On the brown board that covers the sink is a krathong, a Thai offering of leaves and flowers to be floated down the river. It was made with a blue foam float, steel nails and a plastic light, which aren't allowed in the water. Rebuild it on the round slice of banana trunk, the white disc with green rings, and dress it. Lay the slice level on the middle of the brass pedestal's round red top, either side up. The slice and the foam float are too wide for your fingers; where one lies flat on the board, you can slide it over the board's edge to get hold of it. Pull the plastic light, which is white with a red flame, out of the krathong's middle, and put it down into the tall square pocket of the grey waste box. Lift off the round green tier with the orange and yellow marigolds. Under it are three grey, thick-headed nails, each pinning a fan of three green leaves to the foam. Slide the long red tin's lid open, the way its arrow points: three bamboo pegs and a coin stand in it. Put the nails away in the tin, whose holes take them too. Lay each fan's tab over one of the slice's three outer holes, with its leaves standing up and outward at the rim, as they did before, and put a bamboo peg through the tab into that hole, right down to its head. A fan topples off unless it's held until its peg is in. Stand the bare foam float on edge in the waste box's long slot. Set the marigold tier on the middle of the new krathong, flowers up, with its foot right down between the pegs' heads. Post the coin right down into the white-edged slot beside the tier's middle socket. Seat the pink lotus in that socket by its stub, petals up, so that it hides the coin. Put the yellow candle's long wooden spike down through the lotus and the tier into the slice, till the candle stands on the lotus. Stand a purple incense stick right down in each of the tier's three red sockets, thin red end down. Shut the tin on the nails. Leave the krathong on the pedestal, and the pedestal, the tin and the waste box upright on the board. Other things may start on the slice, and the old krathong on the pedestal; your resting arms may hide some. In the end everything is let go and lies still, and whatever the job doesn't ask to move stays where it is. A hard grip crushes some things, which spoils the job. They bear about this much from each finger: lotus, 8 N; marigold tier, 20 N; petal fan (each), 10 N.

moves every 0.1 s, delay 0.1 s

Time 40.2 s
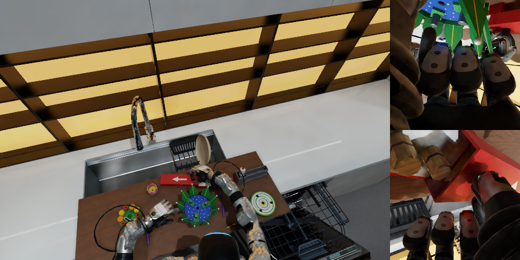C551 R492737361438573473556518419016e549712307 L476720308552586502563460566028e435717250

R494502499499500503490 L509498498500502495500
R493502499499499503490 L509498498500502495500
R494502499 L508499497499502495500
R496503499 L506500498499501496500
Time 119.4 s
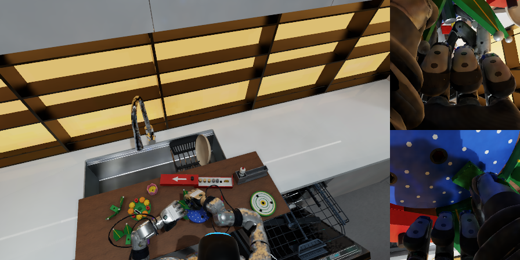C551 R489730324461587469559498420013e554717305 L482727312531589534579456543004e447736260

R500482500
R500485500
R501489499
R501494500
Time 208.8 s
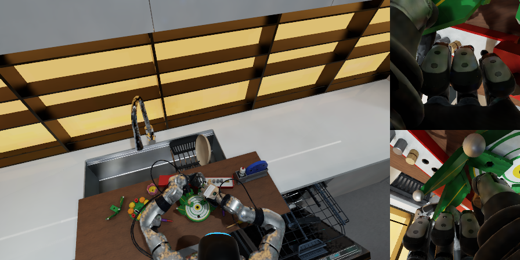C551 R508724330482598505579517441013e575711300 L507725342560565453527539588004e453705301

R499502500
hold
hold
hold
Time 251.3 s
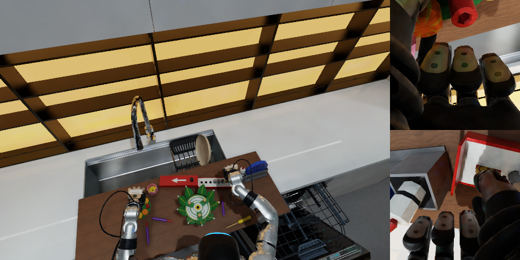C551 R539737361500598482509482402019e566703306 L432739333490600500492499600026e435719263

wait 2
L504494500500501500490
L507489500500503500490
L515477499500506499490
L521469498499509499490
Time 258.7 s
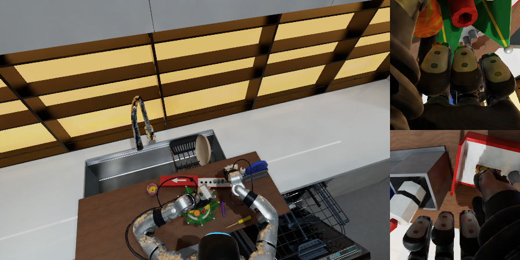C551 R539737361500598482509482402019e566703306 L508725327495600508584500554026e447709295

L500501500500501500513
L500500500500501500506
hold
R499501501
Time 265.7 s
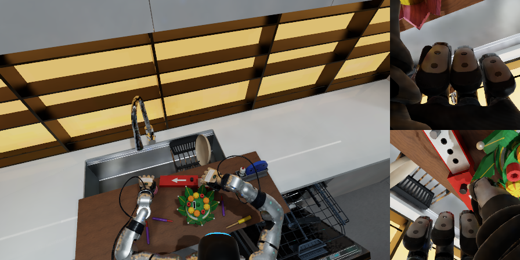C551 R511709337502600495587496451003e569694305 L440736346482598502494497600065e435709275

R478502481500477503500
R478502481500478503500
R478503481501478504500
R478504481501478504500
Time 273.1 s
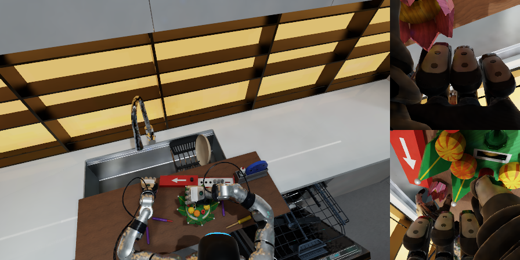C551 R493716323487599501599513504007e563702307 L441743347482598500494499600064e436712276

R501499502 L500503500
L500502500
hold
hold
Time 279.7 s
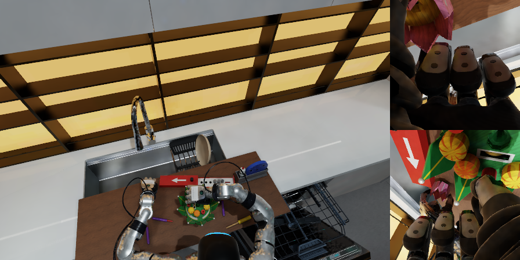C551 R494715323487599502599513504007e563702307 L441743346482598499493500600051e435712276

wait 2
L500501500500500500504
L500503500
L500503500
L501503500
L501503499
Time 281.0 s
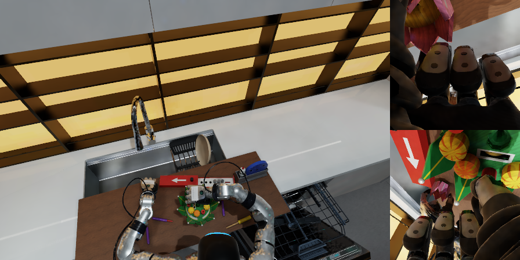C551 R494715323487599502599513504007e563702307 L441743346482598499493500600051e436712276

hold
L500501500500500500495
L500500500500500500495
hold
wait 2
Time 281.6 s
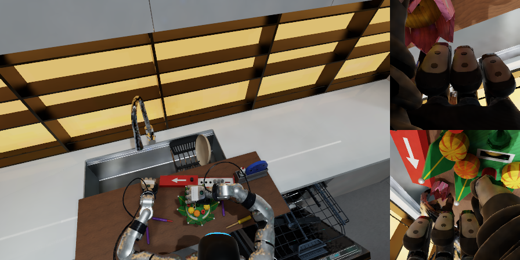C551 R494715323487599502599513504007e563702307 L441743346482598499493500600049e436712276

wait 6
L500499500
L500497500
L500496500
L500495501
L500495501
L500496501
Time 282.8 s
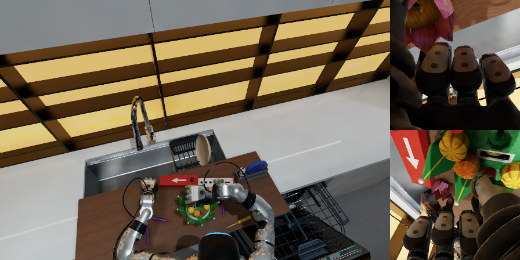C551 R494715323487599502599513504007e563702307 L441743346481598499493500600049e435712276

L500497501
L500497501
L500497501
L500497501
hold
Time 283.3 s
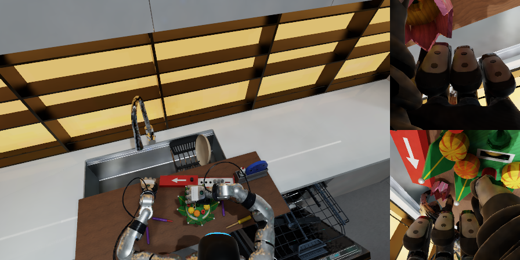C551 R494715323487599502599513504007e563702307 L441742346482598499493500600049e435712276

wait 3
L500502500
L500504500
L499505500500500500505
L500506500500500500505
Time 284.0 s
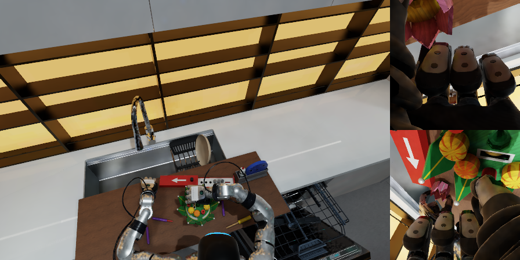C551 R494715323487599502599513504007e563702307 L441742347482598500494499600049e435712276

L500507499
L500505499
L499505499499500500495
L499504499499500500495
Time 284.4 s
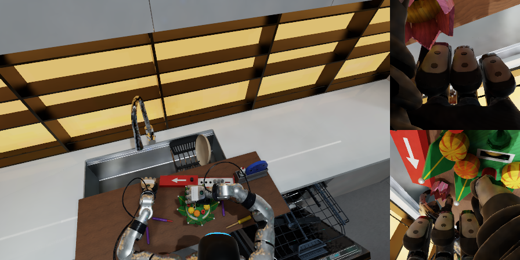C551 R494715323487599502599513504007e563702307 L441742347482598500494499600049e435712276

L500504499
L500503499
L500502499
hold
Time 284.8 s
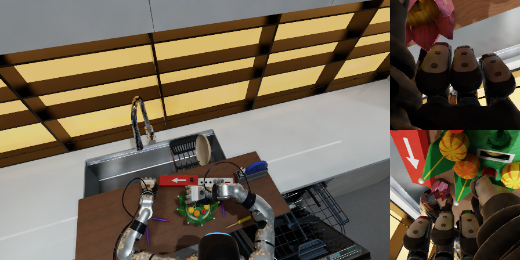C551 R494715323487599502599513504007e563702307 L441743347482598500494499600048e435712276

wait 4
L500500500500500500505
L500500500500500500505
hold
hold
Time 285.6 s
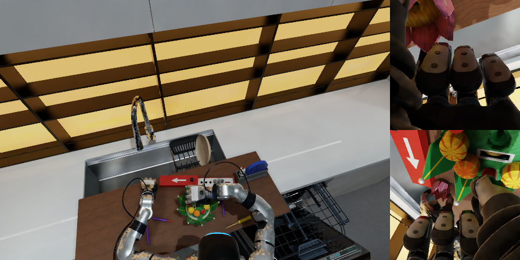C551 R494715323487599502599513504007e563702307 L441743346482598499494499600048e435712276

hold
L500500500500500500495
L500500500500500500495
hold
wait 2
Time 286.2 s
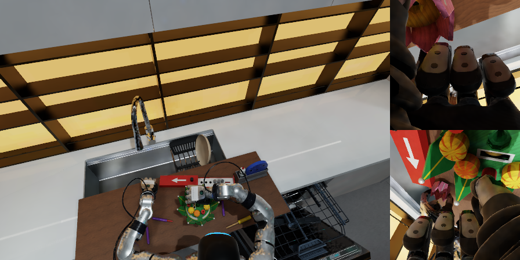C551 R494715323487599502599513504007e563702307 L441743346482598499494499600047e435712276

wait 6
L500499500
L500498500
L500497500
L500497500
L500497500
L500497500
L500497500
L501497501
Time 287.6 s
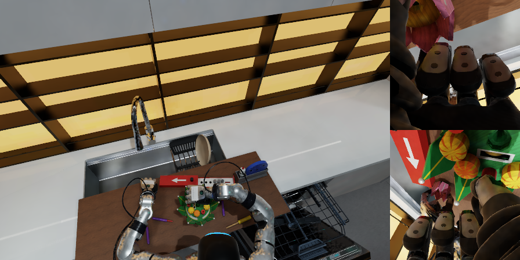C551 R494715323487599502599513504007e563702307 L441743346482598499493500600047e435712276

L501498501
hold
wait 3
R503499498499501502500 L500496501
R507498497497501503500 L500494500
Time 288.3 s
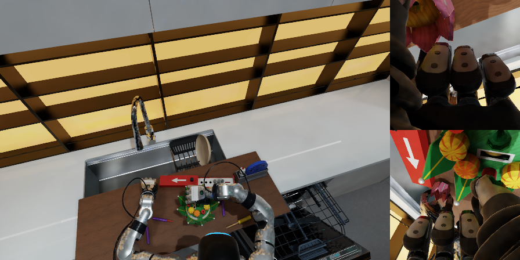C551 R494716323487599502599513504007e564702307 L441743346482598499494500600047e435712276

R514496492494502508500 L500486500
R519493488491503512500 L500481499
R523491484489503515500 L502471499
R524488481488503516500 L503467498499501500500
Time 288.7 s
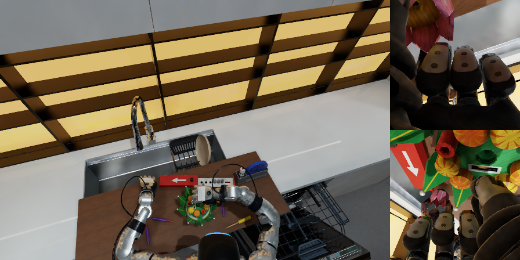C551 R500716322478598495598521497007e571706303 L441737347482598500493499600047e435709276

R524488481488503517500 L504463498499502500500
R523487481489503517500 L504463497
R515489486493501512500 L503476497
R515489486493501512500 L502476497498501500500
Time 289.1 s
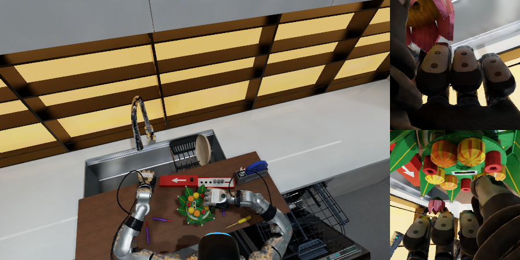C551 R510713317461591484592537486007e581711294 L443723346481598501495498600047e435704278

R519490485491502513500 L501471498498502500500
R516493487492502511500 L500476499
R515490487493501511500 L500478497
R517491487492501512500 L501473496498501499500
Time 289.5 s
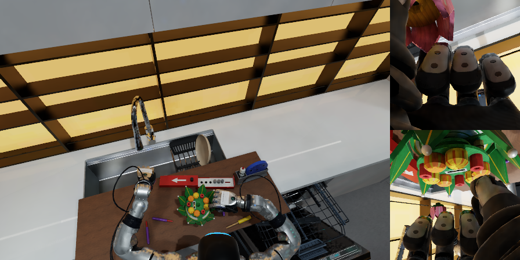C551 R516712313449583478585547478007e587713287 L444713346481598502498498600047e435699280

R514493489494501509500 L501478498
R508492491496499508500 L507488495497505500500
R507493492497500507500 L514489492496508500500
R505496494497500505500 L526491488497515500500
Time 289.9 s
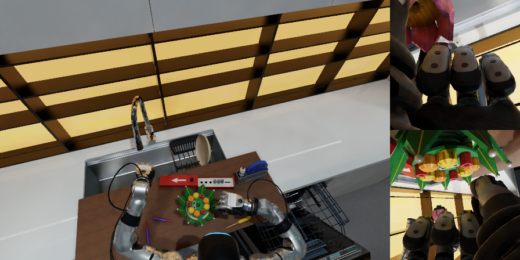C551 R521710311440576474580553473007e591714281 L445704345482598503501497600047e436696281

R502497497498500502500 L534497486498519500500
R500497497 L526502489498514500500
R500498497 L527502489499515500500
R500499498 L531503488499517499500
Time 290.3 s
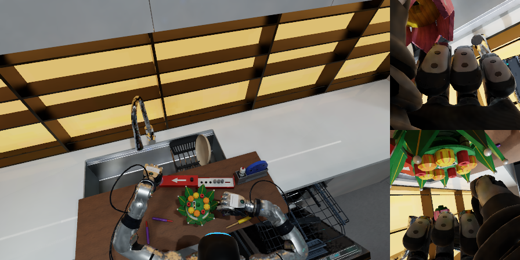C551 R522709310438574474579555471007e591714279 L455701341482598505520498598047e436696281

R500499498 L526503490499514499500
L527502489499515499500
L532503488498518500500
L527504490498515500500
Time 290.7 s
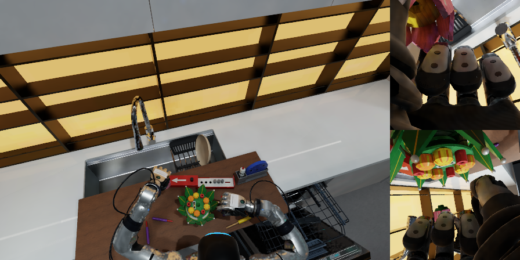C551 R522709310438574473578555471007e591713279 L464701337483598509537498593046e436696281

L527504489498515500500
L531504487498517499500
L526503490499514499500
L527506489499515499500
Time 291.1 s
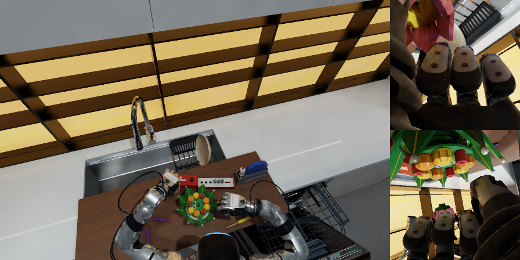C551 R522709310438574472578555471007e591713279 L474701333485598512555498584046e437697283

L531509488499517500500
L526509490498514500500
L524513491498513500500
L524517491497513500500e503505504
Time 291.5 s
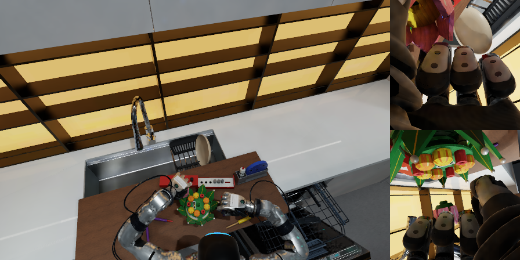C551 R522709310438574472578555471007e591713279 L483703329487598515568497573046e438699286

L524517491498513500500e503506505
L520516492497511500500
L518514493498510500500
L515513494497509500500
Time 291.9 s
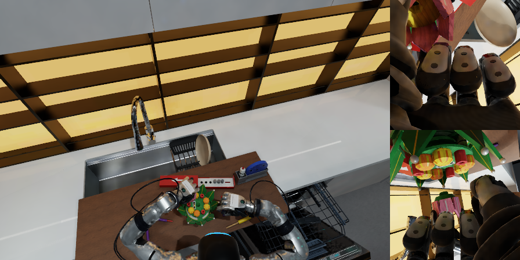C551 R522709310438574472578555471007e591713279 L491707326490598517578497562046e439700287

L512512495498507500500
L510510497498505500500
L507509498498504500500
L507508498498503500500
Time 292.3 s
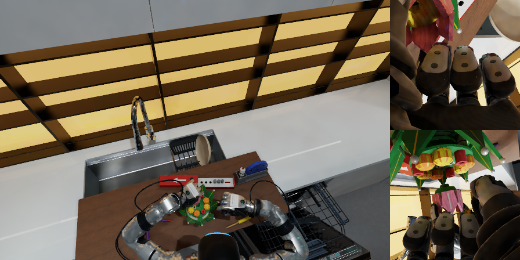C551 R522709310438574472578555471007e591713279 L495709324492598517583497556046e440702289

L507508498498503500500
L508509498498504501500
L507508498498504500500
L504506499498502500500
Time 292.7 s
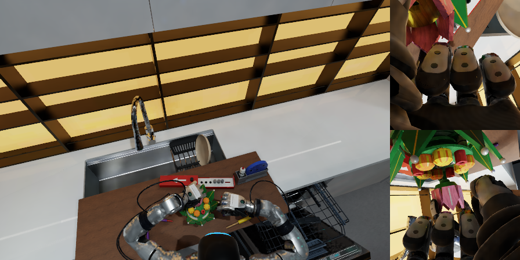C551 R522709310438574472578555471007e591713279 L497711323492598517585498552046e441703290

L502504500
L502504500
L502504500
L501504500
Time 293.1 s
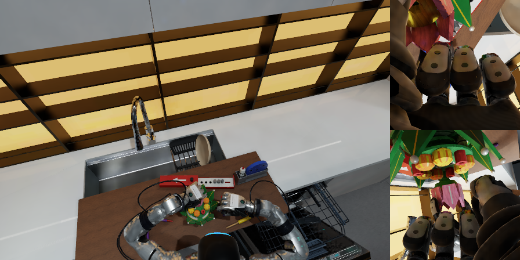C551 R522709310438574472578555471007e591713279 L498711323493598517586498551046e441703290

L500503501
L500502500
hold
hold
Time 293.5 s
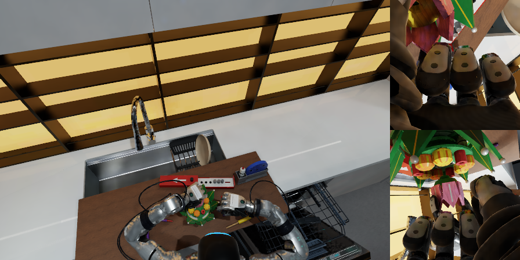C551 R522709310438574472578555471007e591713279 L498712323492598516586498551046e441703290

hold
L500502501
L500503501
L500505501501500501500
L501506500
L501507500
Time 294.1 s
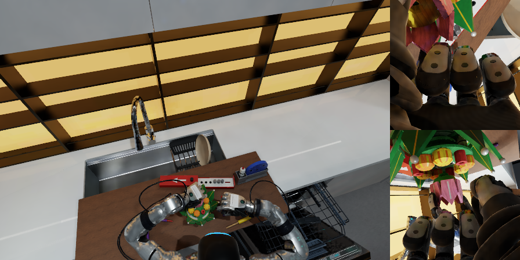C551 R522709310438574472578555471007e591713279 L498713324492598515585499552046e441704290

L501508499
L501505500
L501504499
L501505499
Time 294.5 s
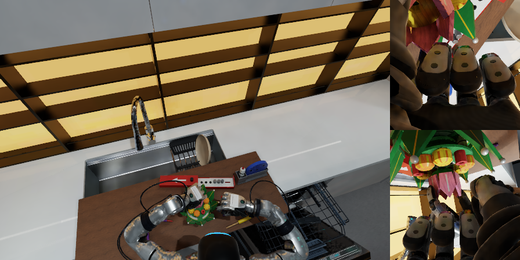C551 R522709310438574472578555471007e591713279 L498716324491598515585499552046e441705289

L501505499
L501503499
hold
hold
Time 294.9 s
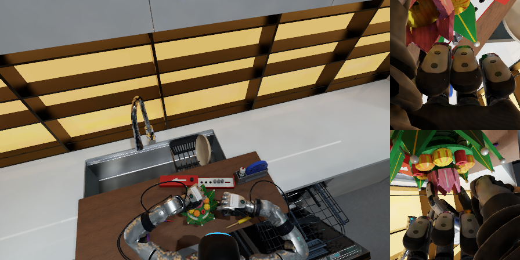C551 R522709310438574472578555471007e591713279 L498717324491598516585499552046e441706289

hold
hold
hold
hold
hold
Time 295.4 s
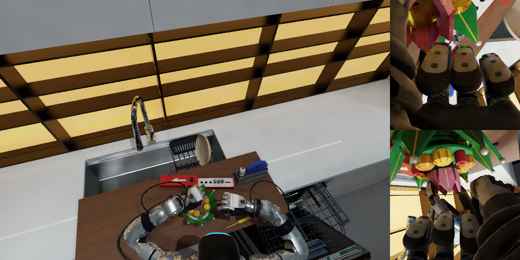C551 R522709310438574472578555471007e591713279 L498717323492598516586499551046e441706289

hold
L500501500
hold
L500502500
L500503501
L500504500
L500503500
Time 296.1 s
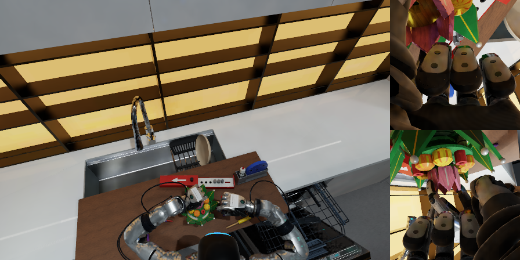C551 R522709310438574472578555471007e591713279 L498718323492598516586499551046e440706288

L500503500
L500502501
L500502500
hold
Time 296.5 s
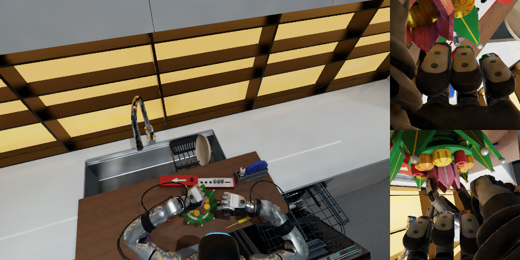C551 R522709310438574472578555471007e591713279 L498719323492598517586499551046e440707288

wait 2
L500501500500499500515
L500500500500499500515
L500500500500499500508
hold
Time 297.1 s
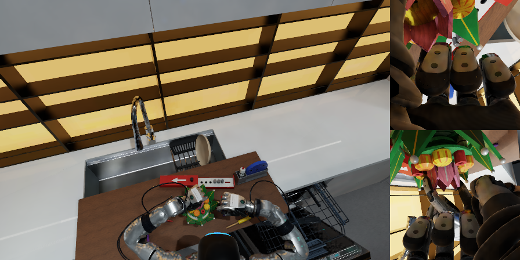C551 R522709310438574472578555471007e591713279 L498719324491598517585499552055e440707288

hold
hold
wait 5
R503504501499502499500 L500498500500500500505
R507507501498504498500 L500496500500500500505
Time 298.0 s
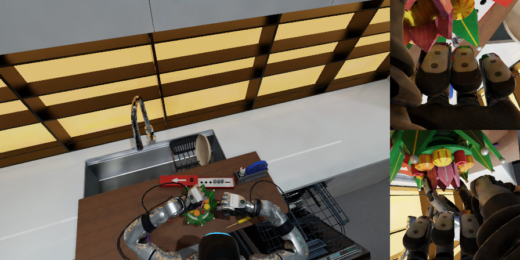C551 R522709310438574472578555471007e592713278 L498719323491598516585499552057e440707288

R515513503496509496507 L500490500
R521516505495513493507 L500485500
R526520507494516491507 L495481504499498497494
R528520507494517491505 L489479508498496495494
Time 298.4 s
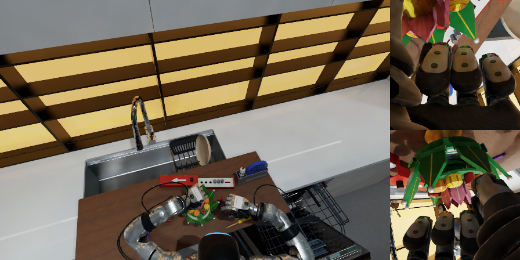C551 R528716310440575473578546457011e594711272 L498715324490598518585499552059e441705289

R528520508494517491507 L479481514496491491491
R528519508495517491506 L472484520496488488493
R529520509495518490506 L468492522496485486491
R530521509495518490505 L468496523496484485494
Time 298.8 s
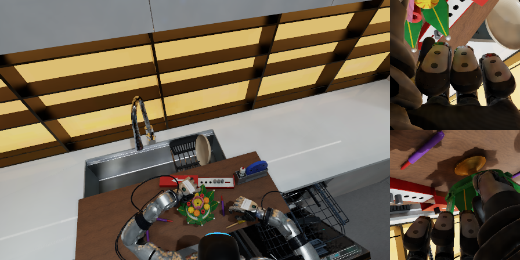C551 R538725312443579476571531437017e597707263 L490711329498599512578494562048e439704286

R530521510495518490507 L469500522497484484491
R530521510494518489506 L469501523497484484493
R531522510494518489506 L469502522497483484491
R531523509493518489505 L469502522497483484494
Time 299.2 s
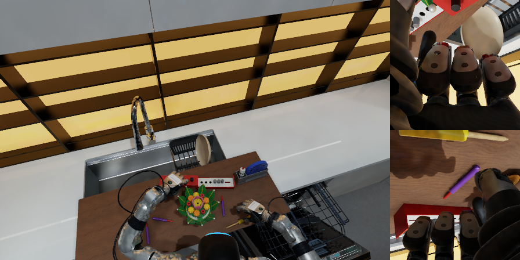C551 R549734314448583479558516420023e597705256 L480713337514599507562486577035e437707282

R530522509493517489505 L469505521497483484493e501513496
R530522509493517489500 L470508522497483484495e502514498
R524517507495513492500 L470512521498483485493
R519514504496510493500 L469516521497482485495
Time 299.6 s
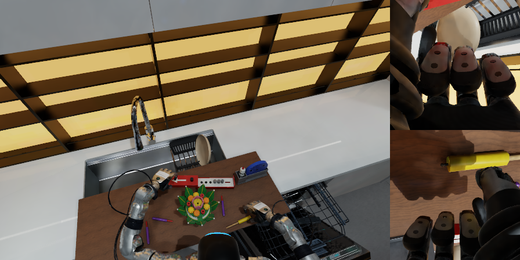C551 R558741316453586481542503409026e597704254 L470717344532595506541481589024e437712280

R512509502498505496500 L470519520497482485493
R507505501499503497500 L471519520497482485495
R504503500 L471520519497483485494
R503502500 L471520519497483485500
